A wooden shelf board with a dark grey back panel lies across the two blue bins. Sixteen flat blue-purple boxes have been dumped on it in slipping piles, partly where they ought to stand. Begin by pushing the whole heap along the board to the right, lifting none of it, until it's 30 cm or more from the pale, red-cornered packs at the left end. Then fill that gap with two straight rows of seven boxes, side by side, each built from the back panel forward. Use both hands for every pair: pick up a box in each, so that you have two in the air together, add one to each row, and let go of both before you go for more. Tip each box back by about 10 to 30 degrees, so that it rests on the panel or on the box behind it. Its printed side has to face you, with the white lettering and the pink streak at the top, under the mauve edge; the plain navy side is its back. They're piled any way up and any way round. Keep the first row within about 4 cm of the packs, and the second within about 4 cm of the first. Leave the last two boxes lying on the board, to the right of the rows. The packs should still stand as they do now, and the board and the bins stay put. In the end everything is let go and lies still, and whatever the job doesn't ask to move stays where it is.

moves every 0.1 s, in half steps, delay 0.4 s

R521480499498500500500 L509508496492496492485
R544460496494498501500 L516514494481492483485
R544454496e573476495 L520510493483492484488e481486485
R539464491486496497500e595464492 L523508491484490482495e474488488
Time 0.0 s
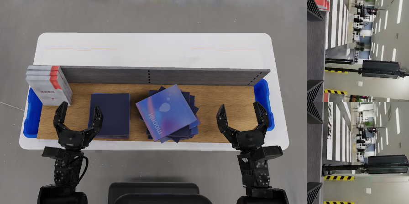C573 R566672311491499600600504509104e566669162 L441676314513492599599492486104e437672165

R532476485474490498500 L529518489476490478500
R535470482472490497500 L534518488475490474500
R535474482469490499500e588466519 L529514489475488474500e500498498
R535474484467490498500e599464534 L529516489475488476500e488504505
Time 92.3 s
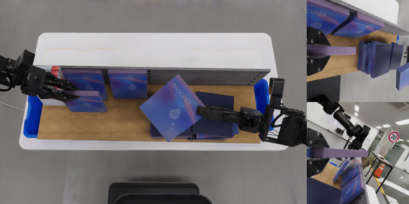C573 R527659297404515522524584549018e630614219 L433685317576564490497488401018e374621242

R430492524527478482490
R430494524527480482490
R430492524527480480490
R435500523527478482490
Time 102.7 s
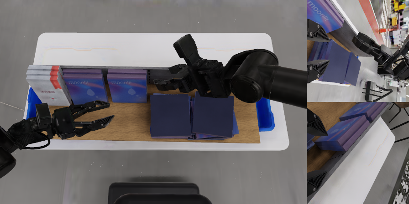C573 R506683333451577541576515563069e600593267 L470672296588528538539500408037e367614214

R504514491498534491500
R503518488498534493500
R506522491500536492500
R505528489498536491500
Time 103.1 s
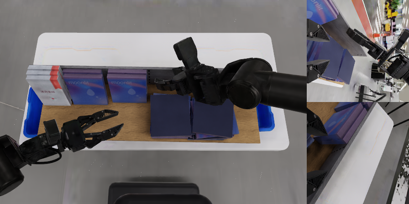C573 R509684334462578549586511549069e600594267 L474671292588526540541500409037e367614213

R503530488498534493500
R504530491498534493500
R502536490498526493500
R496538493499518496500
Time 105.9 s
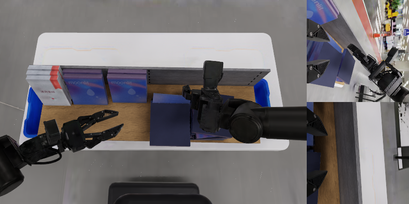C573 R543694327506582557599501489069e609602260 L474672292588526540541499409037e367614213

R546516515
R528528513
R515536495
R506532485500498500500
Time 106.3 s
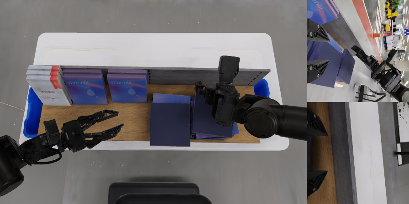C573 R554695330508582557599501486069e613602256 L474672292588526540541499409037e367614213

R495518470498494500500
R493506459498492501500
R492500457500490502500
R492502457500490500500
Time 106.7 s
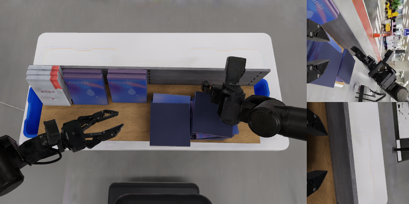C573 R557700331508581558599500486069e615603254 L474672292588526540541499409037e367614213

R492502455498490500500
R493502453498490500500
R497504468498494500500
R499492487
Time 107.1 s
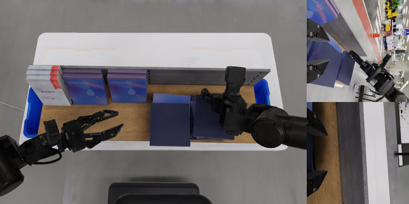C573 R556701323503581558600501493069e618605250 L474672292588526540541499409037e367614213

R499482498
R497476503
R497476505
R499476506
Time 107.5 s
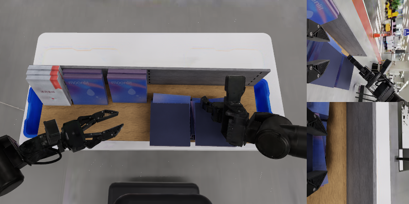C573 R555700317502582557600500497069e620605246 L474672292588526540541499409037e367614213

R499478506
R496478507
R497480505
R497486503
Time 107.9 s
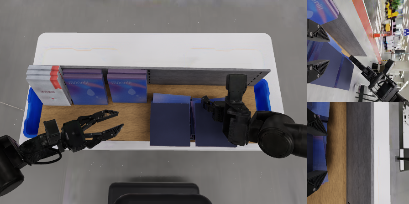C573 R555697318502582557600500497069e621603245 L474672292588526540541499409037e367614213

R497492503
R498494501
R498494501
R497494503
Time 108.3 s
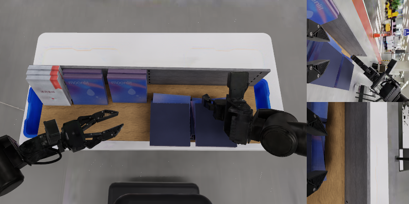C573 R555694318502582557600500497069e621603244 L474672292588526540541499409037e367614213

R497496503
hold
hold
hold
R517490479510490492468
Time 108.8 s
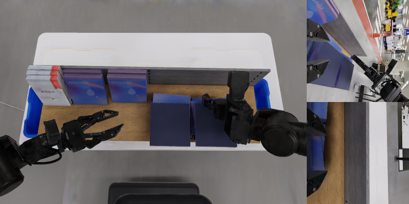C573 R555694318502582557600500497069e622603243 L474672292588526540541499409037e367614213

R537482457519480482468
R529494457509490488475
R528492461511490490491
R537482455518480484500
R528494461511488490500
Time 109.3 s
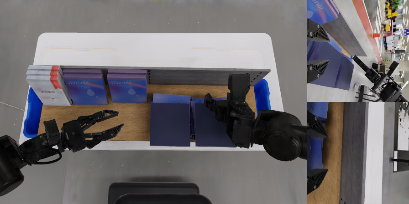C573 R559691315502577564600493505047e624605237 L474672292588526540541499409037e367614213

R525488463513490491500
R536482453519482482500
R525488465513490491500
R527488465513492491500
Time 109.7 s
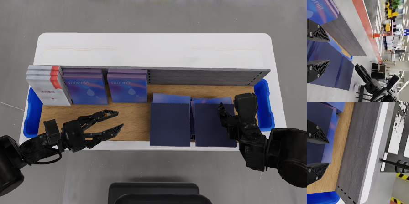C573 R565689308503571571598483513038e629614217 L474672292588526540541499409037e367614213

R535484455519482482500
R540492444519482480500
R536498443519482480500
R526510442517480479500
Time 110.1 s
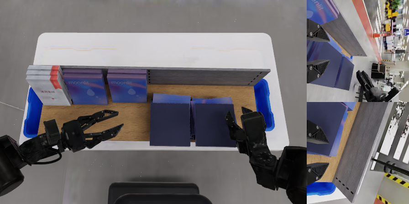C573 R570685301501561579593470522038e626625192 L474672292588526540541499409037e367614213

R522520444513480479500
R519528447513480480500
R517526453515480479500
R519526453515480479500
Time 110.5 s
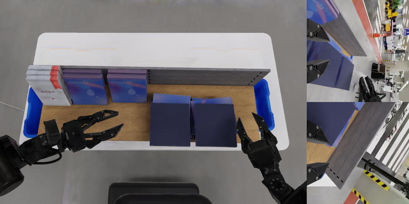C573 R576681293496545589582451528038e617622168 L474672292588526540541499409037e367614213

R519522455517480479500
R520522458518480478500
R518520459518480478500
R515518462519480480500
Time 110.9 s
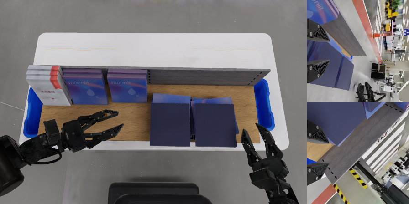C573 R578683285487533594568435533038e613612161 L474672292588526540541499409037e367614213

R513518464519478480500
R505522468520478478500
R502526474520478478500
R493530480520478478500
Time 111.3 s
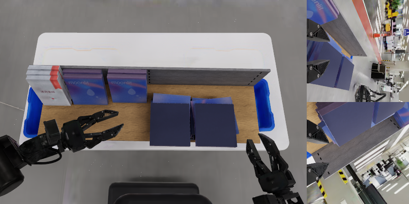C573 R581684278477521595552420530038e614611161 L474672292588526540541499409037e367614213

R487534485520478478500
R483536486521478480500
R482538488522478478500
R482536490517480479500
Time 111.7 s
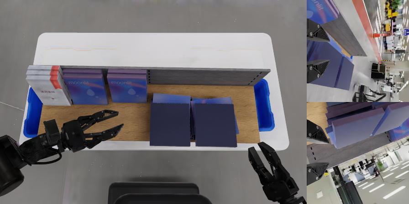C573 R581688272463511592533408523038e616615165 L474672292588526540541499409037e367614213

R483528492514482483500e506530518
R487524493513486487500e503526513
R495514497508494494500
R495512497505494495500
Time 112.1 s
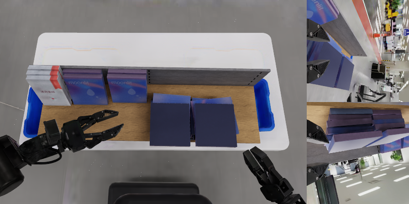C573 R577695270449503586513402511038e619622171 L474672292588526540541499409037e367614213

R493514494506492493500
R493516494506492491500
R491514494508492492500
R491514494508492492500
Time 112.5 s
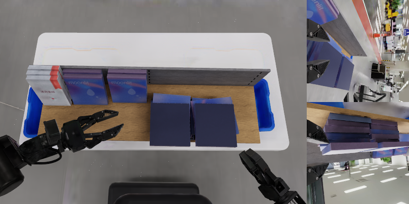C573 R575698269444501583508400506038e620625173 L474672292588526540541499409037e367614213

R495512495505494495500
R499508498
R500506498
R499502498
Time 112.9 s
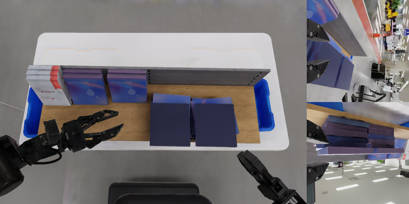C573 R574700268439499579501400500038e621627175 L474672292588526540541499409037e367614213

R499502498
hold
R496502509498488500500
R491502520498478500500
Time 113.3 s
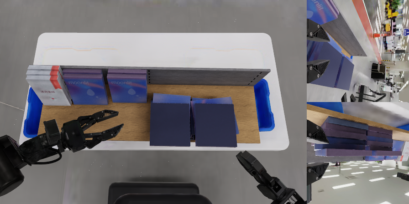C573 R573701268437499578501400500038e622628179 L474672292588526540541499409037e367614213

R488500532502478499500
R483500529502482500500
R479500526500488500500
R480500522500494500500
R484500517
R485500513
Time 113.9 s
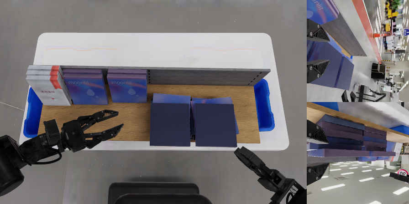C573 R571701272428499569501400499038e625628186 L474672292588526540541499409037e367614213

R487498511
R487498509
R487498511
R487500511
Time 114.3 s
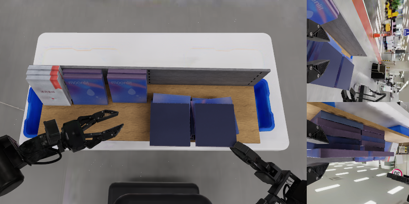C573 R568701276426499567500400499038e626630190 L474672292588526540541499409037e367614213

R490498508
R495498503
hold
hold
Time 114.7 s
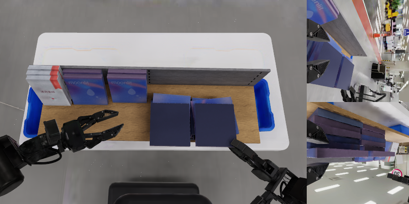C573 R565701278426499567500400499038e626631191 L474672292588526540541499409037e367614213

hold
R498500500500500500461
R498500500500498500461
R500500500500498500471
R500500500500500500482
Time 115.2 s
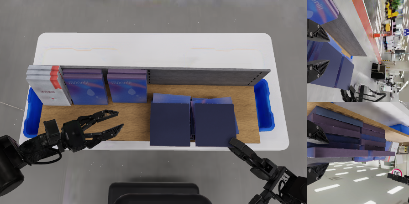C573 R565701279426499567500400499038e625631191 L474672292588526540541499409037e367614213

R500500500500500500482
R500500500500500500482
hold
hold
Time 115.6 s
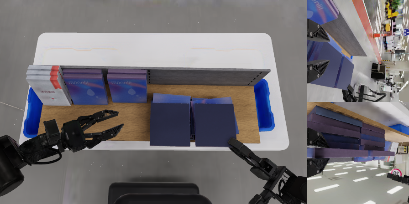C573 R565701279425499567500400499018e626630191 L474672292588526540541499409037e367614213

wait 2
R500476502 L514502501515500508500
R499452504 L530502505530500513500
R483440519500506500490 L538500503532502514500
R472444532500514500490 L534502504530502513500
R476458525501512502490 L522500503520500509500
R474462531503512503490 L522500501519500509500
R467462544502516500490 L526502504522500509500
